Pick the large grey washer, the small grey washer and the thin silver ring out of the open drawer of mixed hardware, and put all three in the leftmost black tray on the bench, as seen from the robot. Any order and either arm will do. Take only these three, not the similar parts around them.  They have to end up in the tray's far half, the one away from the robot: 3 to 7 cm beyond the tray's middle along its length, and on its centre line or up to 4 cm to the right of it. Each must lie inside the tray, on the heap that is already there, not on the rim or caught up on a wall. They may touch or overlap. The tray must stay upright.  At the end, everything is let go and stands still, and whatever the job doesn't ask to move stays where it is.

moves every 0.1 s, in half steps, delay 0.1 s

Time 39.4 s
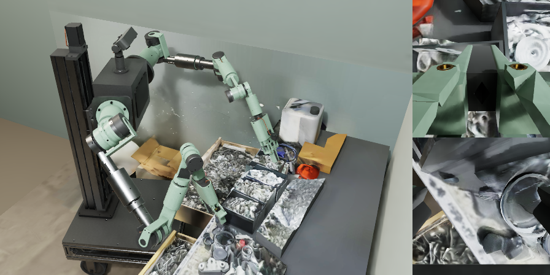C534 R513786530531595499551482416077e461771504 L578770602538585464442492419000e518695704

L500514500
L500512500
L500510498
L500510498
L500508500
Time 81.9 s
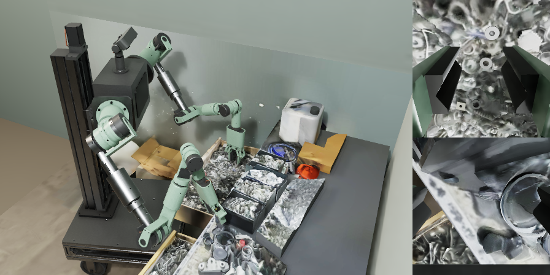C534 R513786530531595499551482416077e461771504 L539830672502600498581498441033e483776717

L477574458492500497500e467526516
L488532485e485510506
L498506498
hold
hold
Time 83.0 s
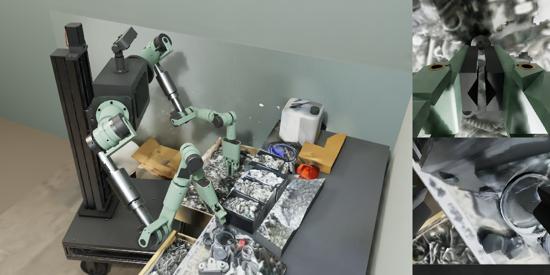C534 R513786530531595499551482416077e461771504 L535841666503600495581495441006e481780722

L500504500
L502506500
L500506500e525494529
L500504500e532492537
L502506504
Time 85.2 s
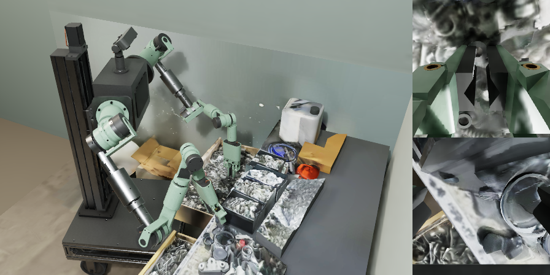C534 R513786530531595499551482416077e461771504 L536843666503600494580494441008e492776734

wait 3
L500498500
L500494500
L498496500
L496498500e516492516
L494498503e520490518
L496498504
hold
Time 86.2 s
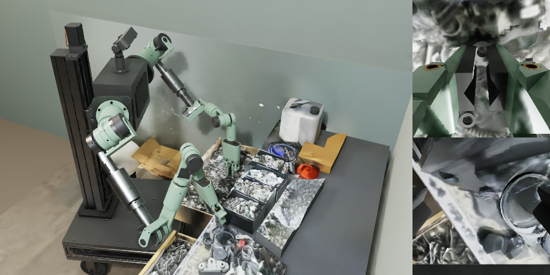C534 R513786530531595499551482416077e461771504 L535842666503600494580494441008e494775736

hold
Le509494505
Le509494505
hold
hold
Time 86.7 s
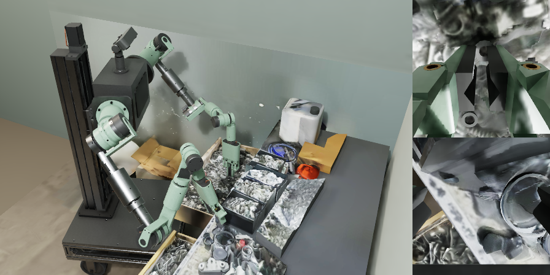C534 R513786530531595499551482416077e461771504 L535843667503600494581494441008e495774737

hold
L500502500
hold
L500504498
L500504498
Le515490510
L500504500e517488512
L502506502
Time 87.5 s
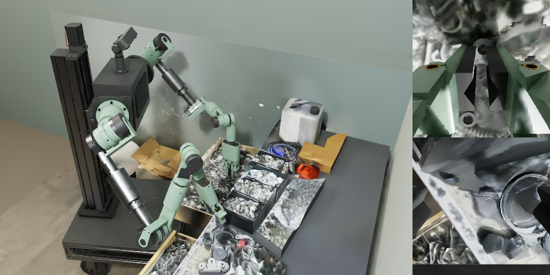C534 R513786530531595499551482416077e461771504 L535843666503600494580494441008e496773737

L500500500
L500500500
hold
hold
L500502500
L500504500
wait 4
L502502500500500500495
L502502500500500500495
L500502498500500500495
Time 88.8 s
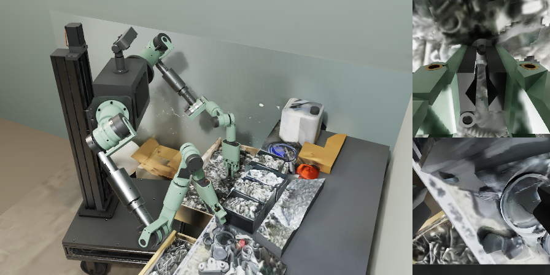C534 R513786530531595499551482416077e461771504 L535843666503600494580494441001e498773738

hold
hold
hold
L500502502500500500507
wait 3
L500482500
L500462500
L500454498500506496500
L500454498499510494500
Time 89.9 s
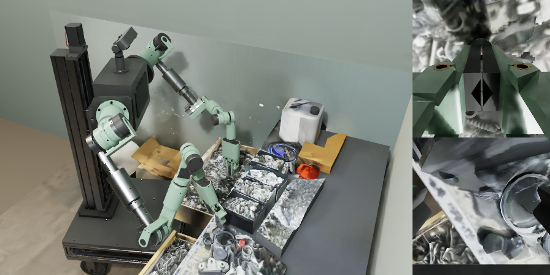C534 R513786530531595499551482416077e461771504 L535837666504600494579493439001e499771738

L500456500501514492500
L500456500501516490500e521482510
L500456498501516490500e523480512
L502454500501516490500
L502454500501516490500
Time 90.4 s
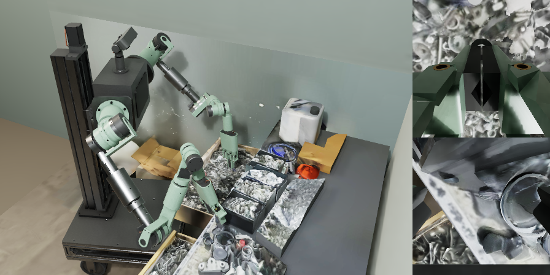C534 R513786530531595499551482416077e461771504 L535826666511599493570487430001e503768740

L500454498501516490500
L500454498501516490500
L500456498501516490500
L500456496499516490500
L500456496499516490500
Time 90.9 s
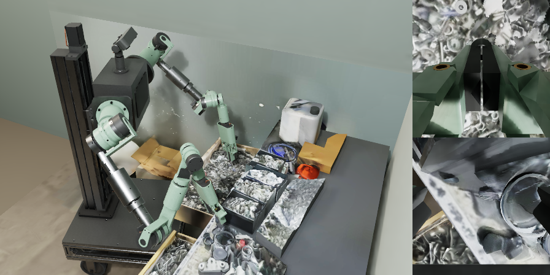C534 R513786530531595499551482416077e461771504 L535813665519598491557482420001e507764740

L502456496501516490500
L503454494501516490500
L503456492501516490500
L503458490501516490500
L505460487501514492500
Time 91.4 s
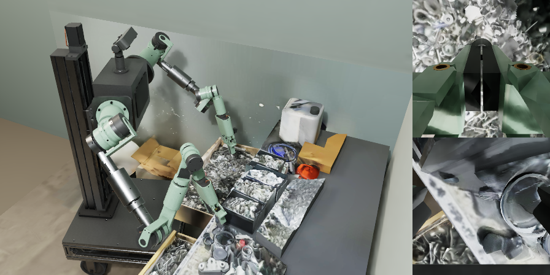C534 R513786530531595499551482416077e461771504 L535800663528595488540477411001e511759739

L505464487501514492500
L505468489499512492500
L505472489499510494500
L505474489501510494500
L505474487501510494500
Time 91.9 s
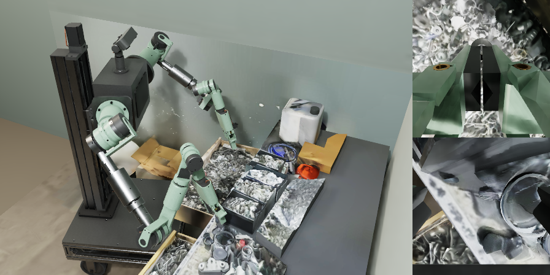C534 R513786530531595499551482416077e461771504 L537792660532593485530475408001e514755737

L505478487499510494500
L505478489499508494500
L505480489502508496500
L505480487502508496500
L505480487499508494500
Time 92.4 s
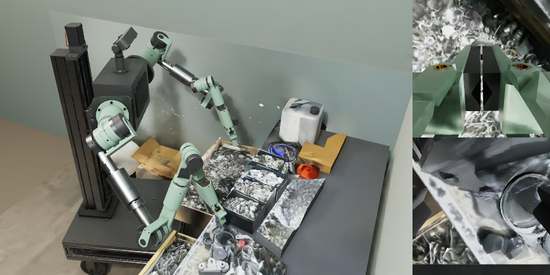C534 R513786530531595499551482416077e461771504 L538785657536592482519474405001e516750735

L505482487499508494500
L505482487500508496500
L505482487500508496500
L505484487502508496500
L507484487502508496500
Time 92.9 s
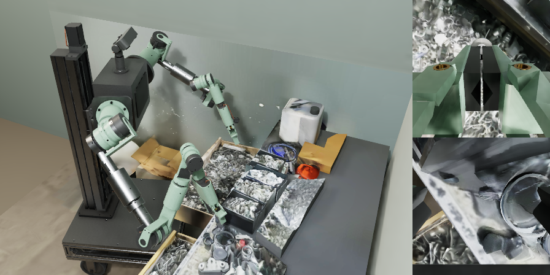C534 R513786530531595499551482416077e461771504 L540781654538590480512473404001e518747734

L506484485500508496500
L505484487500508496500
L505486487499506494500
L506486485499506494500
L507486487502508496500
